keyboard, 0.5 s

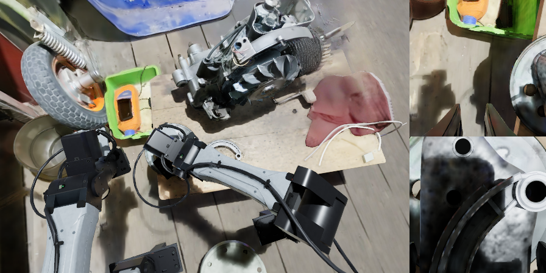R -89 693 137, -22 94 26, 76 0 65, 98. L -256 621 107, -14 91 39, 94 -1 34, 21. Camera 750, 0 96 27, 100 0 0

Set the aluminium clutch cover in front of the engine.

R> a3 f6 s1 L> x1
